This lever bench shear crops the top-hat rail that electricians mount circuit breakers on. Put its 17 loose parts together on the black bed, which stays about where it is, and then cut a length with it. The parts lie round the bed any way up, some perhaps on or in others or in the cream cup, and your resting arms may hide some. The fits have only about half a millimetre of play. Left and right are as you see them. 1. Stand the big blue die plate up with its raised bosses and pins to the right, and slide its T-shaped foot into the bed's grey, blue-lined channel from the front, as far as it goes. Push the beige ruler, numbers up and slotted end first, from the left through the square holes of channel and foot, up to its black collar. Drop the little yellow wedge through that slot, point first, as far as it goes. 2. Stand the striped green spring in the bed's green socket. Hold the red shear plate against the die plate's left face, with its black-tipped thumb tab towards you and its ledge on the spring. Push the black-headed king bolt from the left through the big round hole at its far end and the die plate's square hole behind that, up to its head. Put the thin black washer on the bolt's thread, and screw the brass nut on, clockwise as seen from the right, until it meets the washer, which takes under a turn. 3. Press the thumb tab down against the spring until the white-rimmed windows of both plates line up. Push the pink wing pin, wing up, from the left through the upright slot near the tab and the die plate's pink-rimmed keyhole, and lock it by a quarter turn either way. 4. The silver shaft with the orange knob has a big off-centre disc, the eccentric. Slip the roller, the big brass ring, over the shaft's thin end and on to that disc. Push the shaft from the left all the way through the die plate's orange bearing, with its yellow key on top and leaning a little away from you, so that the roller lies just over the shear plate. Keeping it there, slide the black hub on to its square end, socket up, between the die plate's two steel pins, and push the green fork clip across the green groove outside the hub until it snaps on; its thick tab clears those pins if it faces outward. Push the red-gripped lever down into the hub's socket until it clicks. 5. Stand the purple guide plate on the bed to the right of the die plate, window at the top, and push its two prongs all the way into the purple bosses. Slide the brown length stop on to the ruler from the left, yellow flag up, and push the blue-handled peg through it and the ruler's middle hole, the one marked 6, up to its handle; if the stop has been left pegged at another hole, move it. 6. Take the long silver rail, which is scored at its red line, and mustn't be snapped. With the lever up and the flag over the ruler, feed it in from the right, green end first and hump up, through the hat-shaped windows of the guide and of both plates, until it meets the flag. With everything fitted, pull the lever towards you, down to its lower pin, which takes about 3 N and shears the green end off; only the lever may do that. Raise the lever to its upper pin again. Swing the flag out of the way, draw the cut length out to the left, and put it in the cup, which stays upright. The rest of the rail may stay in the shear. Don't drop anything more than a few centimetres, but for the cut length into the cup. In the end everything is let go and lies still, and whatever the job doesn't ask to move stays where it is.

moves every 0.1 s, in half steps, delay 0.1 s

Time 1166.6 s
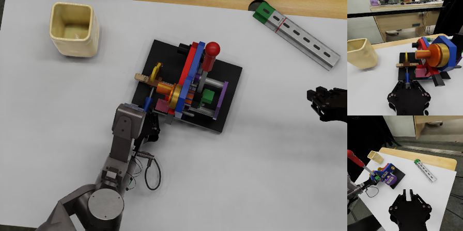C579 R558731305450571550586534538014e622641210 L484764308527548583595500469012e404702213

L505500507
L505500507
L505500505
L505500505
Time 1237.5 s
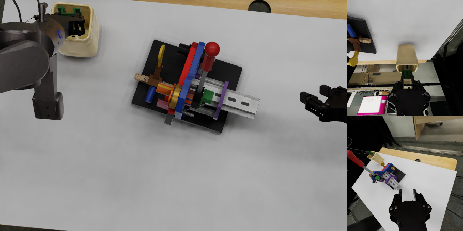C579 R558731305450570550586535537039e622645208 L448737342503584555400500506025e384643266

L500516498
L500516498
L500516500
L500512500
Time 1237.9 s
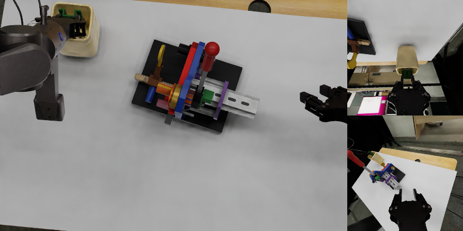C579 R558731305450570550586535537039e622645208 L448740342503584555400500506025e385644267

L500506498
hold
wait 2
L500502500500500500514
L500500500500500500511
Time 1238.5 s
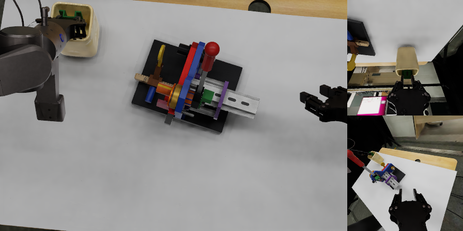C579 R558731305450570550586535537039e622645208 L448741342503584555400500506026e385645267

L500500500500500500509
hold
hold
hold
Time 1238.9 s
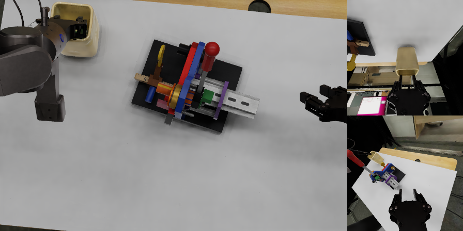C579 R558731305450570550586535537039e622645208 L448741342503584555400500506035e385645267

hold
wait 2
L500490500
L500478500
L500464500
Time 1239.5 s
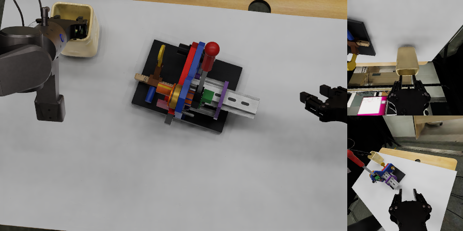C579 R558731305450570550586535537039e622645208 L448740342503584555400500506035e385644267

L500452502
L500454502497494496500
L500462502495488493500
L500472502494480485500
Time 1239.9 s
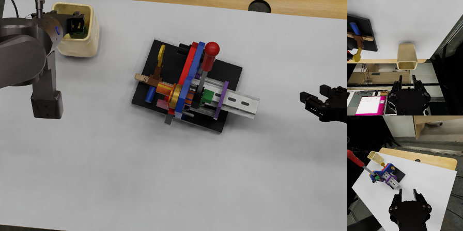C579 R558731305450570550586535537039e622645208 L448732342503585552400502502035e383641265

L500480500491472481500
L496486499489470479500
L497490496487470480500
L493492497487468482500
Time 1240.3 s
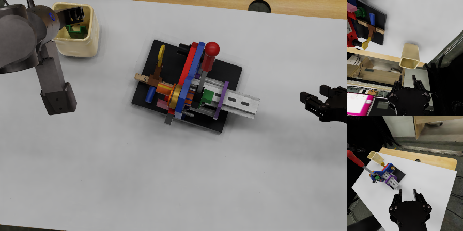C579 R558731305450570550586535537039e622645208 L448729340505589546403516480035e382641264

L497490496489470481500
L495492493489470479500e490516485
L495494491489468479500e488516486
L494496489487468480500
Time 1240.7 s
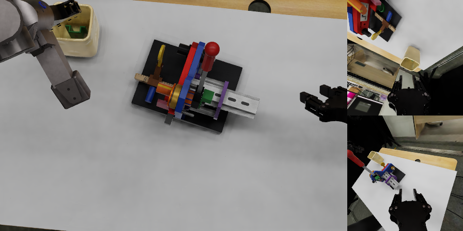C579 R558731305450570550586535537039e622645208 L448728339509591540414527457035e380643262

L494496489487470480500
L492496489487470482500
L494496487487470482500
L496498486489470479500
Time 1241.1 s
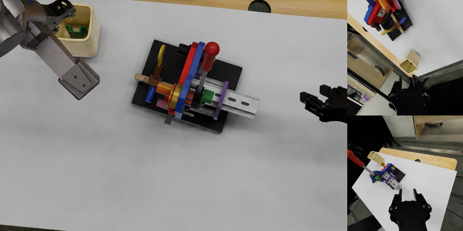C579 R558731305450570550586535537039e622645208 L447727336515593533430533437035e378644260

L494498485489468479500
L495500482487470480500
L498498484487470480500
L496500484489470479500
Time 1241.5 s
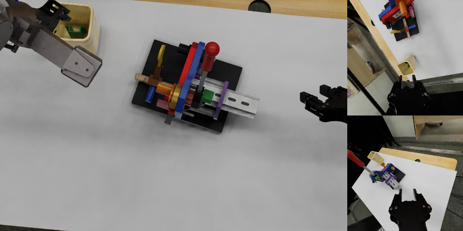C579 R558731305450570550586535537039e622645208 L447727333522593528452535420035e376645256

L495500482489470481500
L495502480487470482500
L497500482487470480500e486514474
L495502482487470480500e486514472
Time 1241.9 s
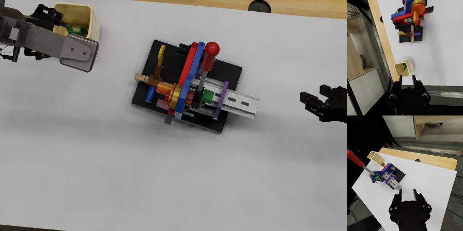C579 R558731305450570550586535537039e622645208 L446727329529592526476533409035e373646252

L495502482489470479500
L495504482489470479500
L495504480487470480500
L493504481487470482500
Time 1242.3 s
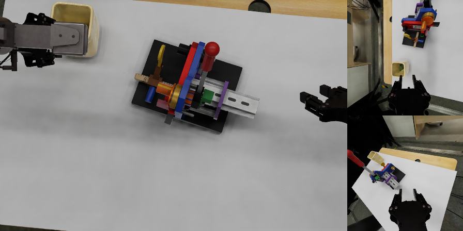C579 R558731305450570550586535537039e622645208 L446728325538589525502526403035e371648247

L494502485487470482500
L496502484487470480500
L496502484489470479500
L493504483489470481500
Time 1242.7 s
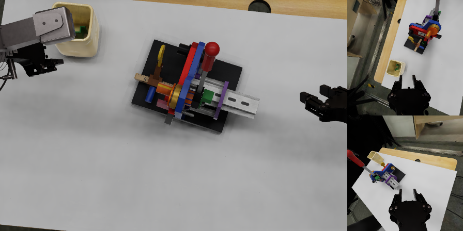C579 R558731305450570550586535537039e622645208 L445728322545585526527515405035e369648242

L495504482487470482500
L496504486487472480500
L496504488487472480500
L494504489487470482500
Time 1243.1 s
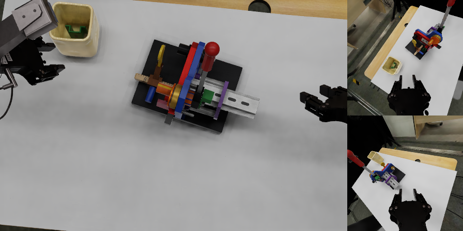C579 R558731305450570550586535537039e622645208 L445729320552581529549500413035e367647237

L496502488487470482500
L497502490489470479500
L497502492489470479500
L497502490487470482500
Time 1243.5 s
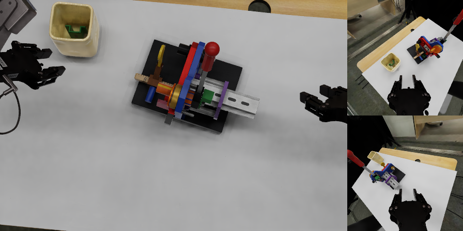C579 R558731305450570550586535537039e622645208 L444730318556575534566484427035e365646233

L497500492487472482500
L499500496489472479500
L498500498489470479500
L497502496492484489500
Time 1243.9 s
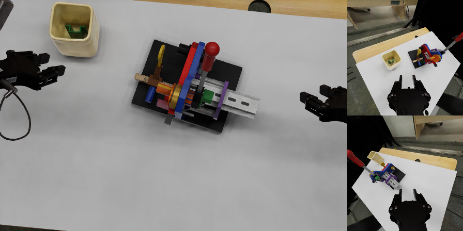C579 R558731305450570550586535537039e622645208 L444729317559570541577467445035e365645231

L497502496
hold
hold
hold
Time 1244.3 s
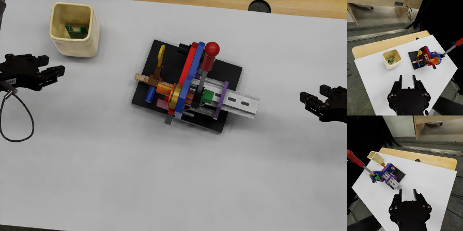C579 R558731305450570550586535537039e622645208 L444730317559570541577466446035e365645230

hold
hold
hold
hold
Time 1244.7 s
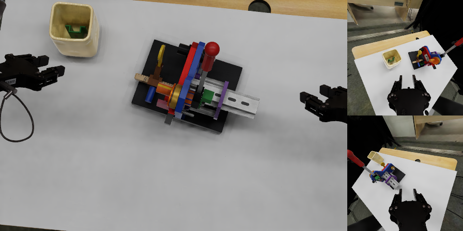C579 R558731305450570550586535537039e622645208 L444730317559570541577466446035e365645230

hold
hold
hold
hold
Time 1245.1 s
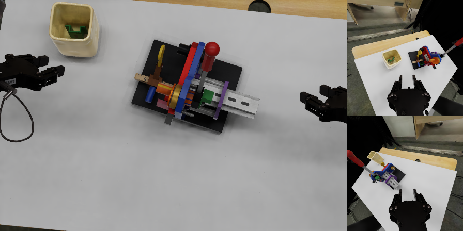C579 R558731305450570550586535537039e622645208 L444730317559570540577466446035e365645230

hold
hold
hold
hold
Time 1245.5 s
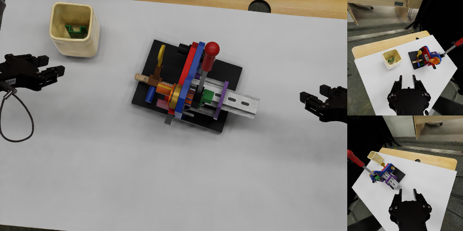C579 R558731305450570550586535537039e622645208 L444730317559570540577466446035e365645230

done
